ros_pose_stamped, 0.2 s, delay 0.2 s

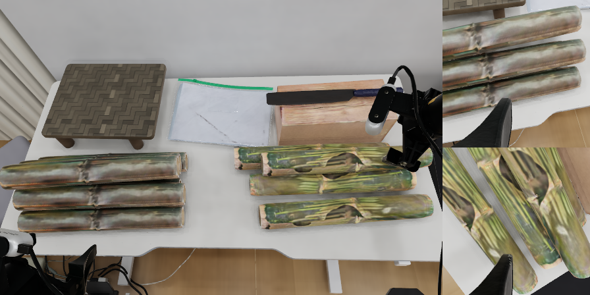R 315 -302 313, 26 2 -97, 87 -44 22, 96. L 87 292 360, 73 -9 -68, -15 -99 -2, 100. Camera 0 1 855, 47 7 -88, 3 -100 -6
right_pose: {position: {x: 0.3148, y: -0.3016, z: 0.3131}, orientation: {x: 0.839, y: 0.527, z: 0.116, w: 0.061}}
right_gripper: {position: 0.0955}
left_pose: {position: {x: 0.0870, y: 0.2919, z: 0.3600}, orientation: {x: 0.914, y: -0.071, z: 0.398, w: 0.021}}
left_gripper: {position: 0.0998}

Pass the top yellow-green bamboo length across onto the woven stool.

right_pose: {position: {x: 0.3757, y: -0.3090, z: 0.1979}, orientation: {x: 0.728, y: 0.684, z: 0.037, w: 0.010}}
right_gripper: {position: 0.0908}
